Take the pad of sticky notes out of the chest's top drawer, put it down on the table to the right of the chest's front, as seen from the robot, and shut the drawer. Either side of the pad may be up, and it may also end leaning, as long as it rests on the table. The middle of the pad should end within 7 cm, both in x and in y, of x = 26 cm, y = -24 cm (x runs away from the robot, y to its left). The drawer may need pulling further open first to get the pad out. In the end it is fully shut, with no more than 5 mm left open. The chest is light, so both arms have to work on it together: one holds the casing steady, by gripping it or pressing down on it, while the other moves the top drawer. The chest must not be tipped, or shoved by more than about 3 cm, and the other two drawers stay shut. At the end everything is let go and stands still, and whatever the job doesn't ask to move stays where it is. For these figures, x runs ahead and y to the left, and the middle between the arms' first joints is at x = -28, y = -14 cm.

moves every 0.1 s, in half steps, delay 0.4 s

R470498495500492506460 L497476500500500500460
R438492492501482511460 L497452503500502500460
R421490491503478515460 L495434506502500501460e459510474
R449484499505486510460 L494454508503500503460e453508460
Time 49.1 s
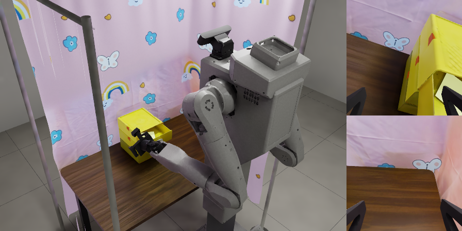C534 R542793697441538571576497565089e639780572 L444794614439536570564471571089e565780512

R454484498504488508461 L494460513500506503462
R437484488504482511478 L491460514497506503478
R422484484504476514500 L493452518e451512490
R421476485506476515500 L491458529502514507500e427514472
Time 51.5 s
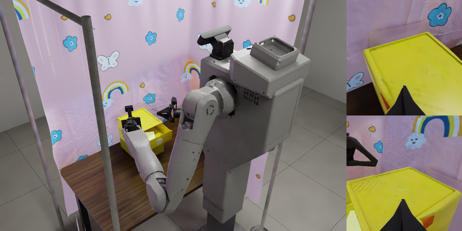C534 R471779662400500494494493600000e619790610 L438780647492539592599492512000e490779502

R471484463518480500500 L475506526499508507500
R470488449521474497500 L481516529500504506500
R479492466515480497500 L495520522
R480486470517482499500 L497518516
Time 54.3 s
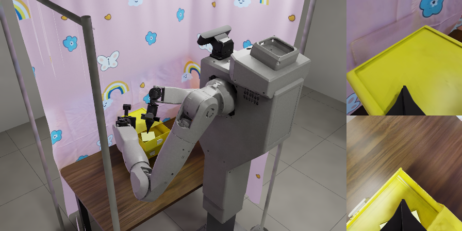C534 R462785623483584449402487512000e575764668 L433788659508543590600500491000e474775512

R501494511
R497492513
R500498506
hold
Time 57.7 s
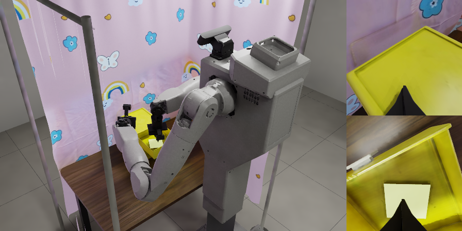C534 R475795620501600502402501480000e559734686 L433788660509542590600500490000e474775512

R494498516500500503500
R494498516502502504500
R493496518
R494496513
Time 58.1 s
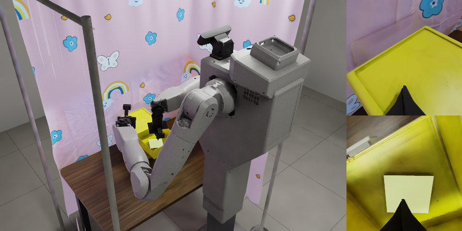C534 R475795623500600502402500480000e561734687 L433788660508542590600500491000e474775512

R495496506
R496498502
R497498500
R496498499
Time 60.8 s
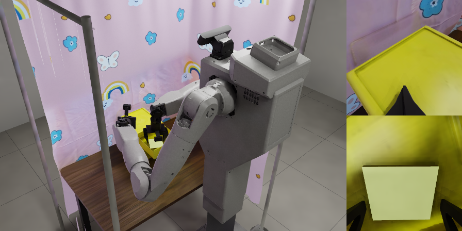C534 R471806630496600504402497481088e565740685 L433788660508542590600500491000e474775512

R501510496
R501508496
R503508497
R503510497
R501508496
R503508497
R503508497
R503508497
R503508497
R503508497
R501508496
R503508497
R503508497500498500494
R503506497500500500494
R501506496500500500488
R498506496499500502488
R498486496499500502488
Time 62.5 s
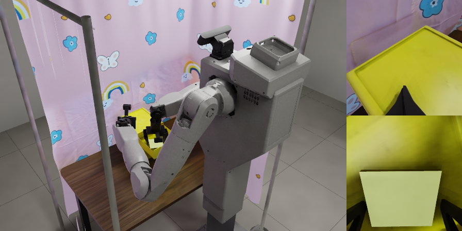C534 R471807630497600503402498481088e565742684 L433788660508542590600500491000e474775512

R497466495499500502488
R502424494489502491494e491478511
R508388491480506480494e480458517
R498368496477508481494
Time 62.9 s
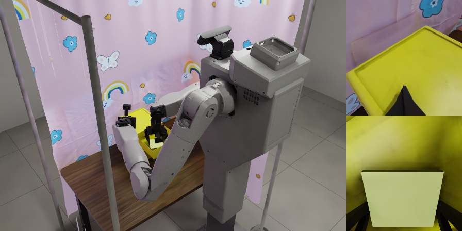C534 R472807630498600504402499481077e565742684 L433788660508542590600500491000e474775512

R498370499478506479504
R501424498488504487500e479452516
R501476496e488468511
R504500501
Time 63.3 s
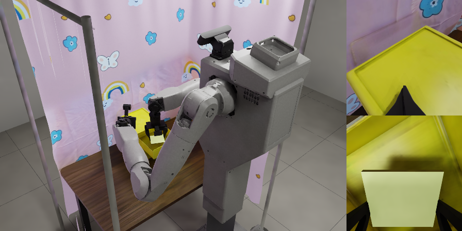C534 R474797627506600495402504482076e564739685 L433788660508542590600500491000e474775512

R506496500
R503496500
R503496500
R503496500
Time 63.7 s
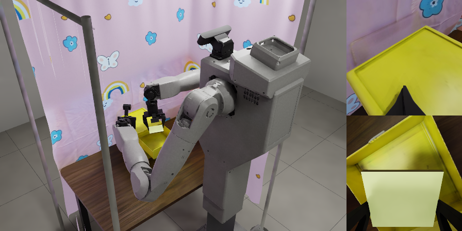C534 R473780627513598485402511484076e560730688 L433788660508542590600500491000e474775512

hold
hold
hold
Re500502500
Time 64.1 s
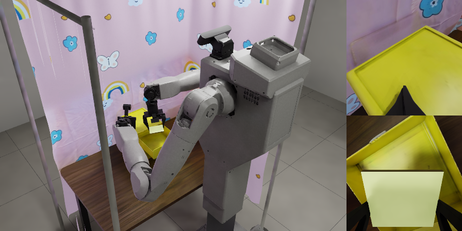C534 R473781627513598485402511485076e560730688 L433788660508542590600500491000e474775512

R498498499499498502500e501504498
R497498495497496503500e501510496
R494496492496494505500e504516493
R492494488495494506500e503520490
R492494485494492508500e505524488
R492492485492490509500e507530485
R489490485492490509500e509534484
R489490485491490511500e508538481
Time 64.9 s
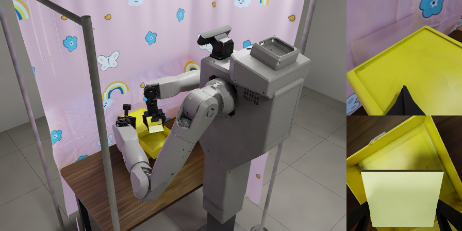C534 R472780627512598484402510483076e560732688 L433788660508542590600500491000e474775512

R489490485491490514500e511540478
R488490487491490514500e514542478
R488490490491490514500e515544473
R490490494491490514500e516546472
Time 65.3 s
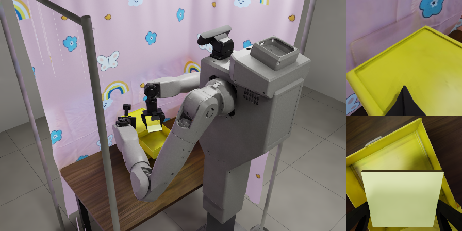C534 R470777625507598479403502477076e562738685 L433788660508542590600500491000e474775512

R490490497491490516500e520548470
R492492501491490516500e521550468
R494492508493492518500e524550465
R495494512494492516500e525550464
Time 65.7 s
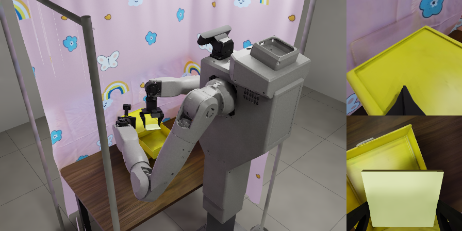C534 R467774624499597474405491471076e564745681 L433788660508542590600500491000e474775512

R499498517494494516500e527550462
R499500523494496516500e528550461
R502502528497496516500e531550458
R506506534498498514500e531548458
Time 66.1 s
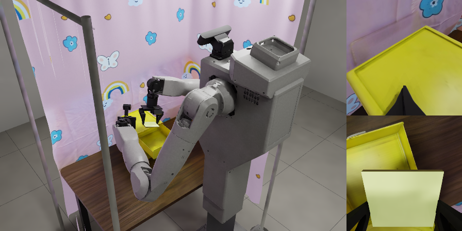C534 R465771626489595470408478466076e568754675 L433788660508542590600500491000e474775512

R510510535498498514500e533546457
R513514540500500513500e535544456
R518518547502502513500e536544454
R524522549502502513500e539542454
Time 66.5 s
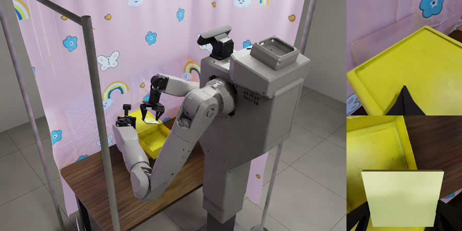C534 R464770633478592467413467464076e574763668 L433788660508542590600500491000e474775512

R530526549502502510500e539538454
R533530551504504508500e539536454
R536532554505504507500e536532454
R540532552506504505500e536530454
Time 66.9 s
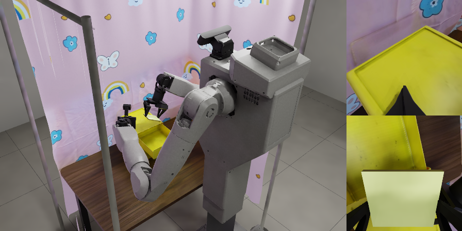C534 R467772644469590469416459465076e581771660 L433788660508542590600500491000e474775512

R544536553506506502500e537528456
R547536550506506502500e537526456
R548538548506504502500e536524457
R551538545507504501500e536520460
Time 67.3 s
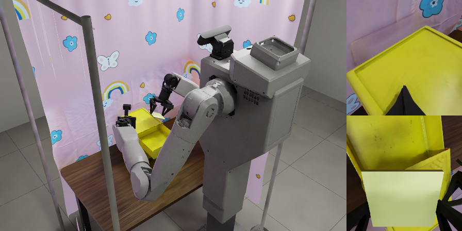C534 R473777656463589473418455466076e588778651 L433788660508542590600500491000e474775512

R553538542507506498500e534518460
R553536540507506498500e531516463
R550534534507504498500e530514465
R547532532505502497500e527512471
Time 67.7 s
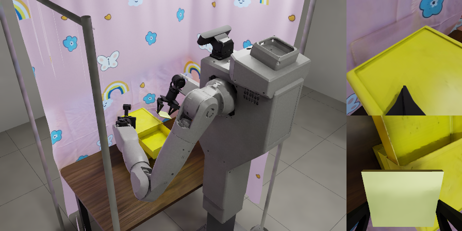C534 R482783667460589479417455467076e595782644 L433788660508542590600500491000e474775512

R545528527504502498500e523510473
R539524525504504498500e521508476
R534520518504504498500e518506479
R527516512e514504483
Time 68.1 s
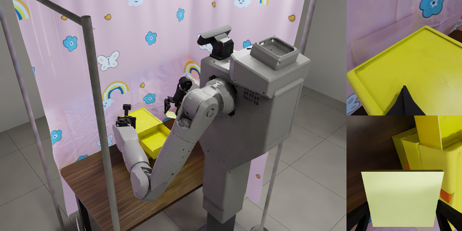C534 R493790676461591485415458468076e601785637 L433788660508542590600500491000e474775512

R519510508503500500500e510504488
R512506508e504502493
R505502504e501500496
hold
